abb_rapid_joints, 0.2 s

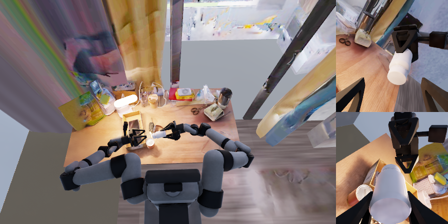R joints -26 45 -51 -99 -5 -44 -37, 357 43 219, -12 96 -26, 67 27 69, 41. L joints -10 85 -44 -114 81 -13 -61, 356 158 222, 27 -96 2, -79 -21 58, 71. Camera -153 10 1344, 51 0 -86, -3 -100 -2
T_ROB_R: MoveAbsJ [-26.0,45.0,-50.8,-99.4,-5.5,-44.3,-36.7], vmax, fine, tool0;
T_ROB_R: g_MoveTo 41.3;
T_ROB_L: MoveAbsJ [-9.6,85.0,-44.1,-114.3,80.7,-13.5,-61.3], vmax, fine, tool0;
T_ROB_L: g_MoveTo 70.7;

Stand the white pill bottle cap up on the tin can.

T_ROB_R: MoveAbsJ [-25.0,44.8,-49.9,-98.6,-4.2,-46.5,-35.8], vmax, fine, tool0;
T_ROB_R: g_MoveTo 24.1;
T_ROB_L: MoveAbsJ [-8.8,84.0,-44.5,-114.6,82.7,-13.7,-62.1], vmax, fine, tool0;
T_ROB_L: g_MoveTo 72.1;
